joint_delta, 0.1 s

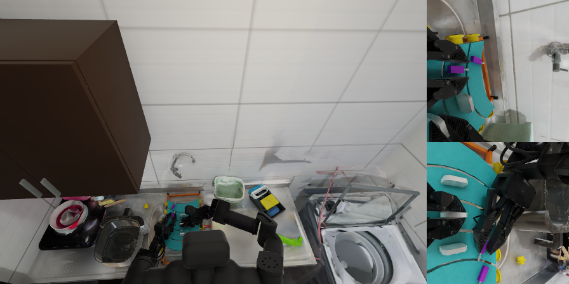R joints -54 -23 80 -91 -29 32 34, 378 148 83, -6 70 -71, 100 8 0, 8. L joints 24 19 -3 -108 13 4 -6, 440 218 79, 91 -25 -32, -26 -96 -1, 25. Camera -107 -14 1352, 70 -3 -72, -1 -100 3

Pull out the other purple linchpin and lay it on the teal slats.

R500500500500500500500492 L500500500500500500500499
